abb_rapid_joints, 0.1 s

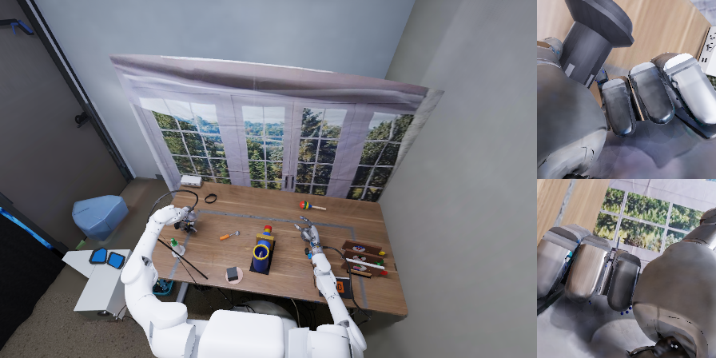R joints -51 -31 -21 -81 36 13 0, 638 -197 163, 45 89 10, -82 36 45, 95, tips -59 -116 225, -58 -230 224, -17 -148 123, 4 -150 118, 19 -160 112. L joints 9 57 42 -63 71 -45 -23, 621 467 85, 0 60 -80, 94 -27 -20, 41, tips -71 135 225, -73 190 225, -34 144 124, -13 145 122, 3 152 113. Camera -98 -29 1280, 69 1 -72, 5 -100 4
T_ROB_R: MoveAbsJ [-51.3,-30.8,-21.2,-81.0,36.4,13.2,0.2], vmax, fine, tool0;
T_ROB_R: g_MoveTo 95.0;
T_ROB_R: Set_thumb [-59.4,-115.5,224.7];
T_ROB_R: Set_index [-58.0,-230.2,223.9];
T_ROB_R: Set_middle [-16.6,-148.5,122.7];
T_ROB_R: Set_ring [3.7,-149.9,117.7];
T_ROB_R: Set_little [18.9,-160.2,111.9];
T_ROB_L: MoveAbsJ [9.4,56.7,42.0,-63.1,71.0,-44.6,-22.7], vmax, fine, tool0;
T_ROB_L: g_MoveTo 41.2;
T_ROB_L: Set_thumb [-70.9,135.1,224.8];
T_ROB_L: Set_index [-72.9,189.5,225.4];
T_ROB_L: Set_middle [-34.3,143.8,124.3];
T_ROB_L: Set_ring [-12.8,145.4,122.2];
T_ROB_L: Set_little [3.4,152.3,113.3];

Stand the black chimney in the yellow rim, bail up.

T_ROB_L: MoveAbsJ [14.9,59.2,36.8,-71.5,60.8,-40.9,-29.6], vmax, fine, tool0;
T_ROB_L: g_MoveTo 0.0;
